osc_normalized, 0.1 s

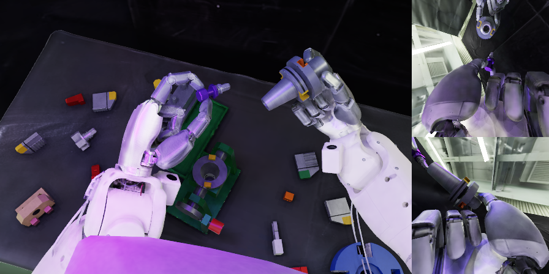R 536 -94 330, -15 54 83, -70 -65 30, 28, tips -44 -76 199, -42 -113 200, -21 -75 99, -2 -79 92, 15 -87 82. L 445 69 338, 67 -74 5, 73 67 12, 15, tips -42 86 194, -42 110 196, -20 75 102, 0 77 96, 19 83 84. Camera 187 3 796, 38 9 -92, 24 -97 0

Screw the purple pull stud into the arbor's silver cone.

[0.007, 0.029, -0.022, 0.063, 0.030, 0.000, 1.00, 0.000, 0.000, 0.000, 0.000, 0.000, 0.000, 0.000, 0.000, 0.000, 0.000, 0.000, 0.000, 0.000, 0.000, 0.000, 0.000, 0.000, 0.000, 0.000, 0.000, 0.000, 1.00, 0.000, 0.000, 0.000, 0.000, 0.000, 0.000, 0.000, 0.000, 0.000, 0.000, 0.000, 0.000, 0.000, 0.000, 0.000]
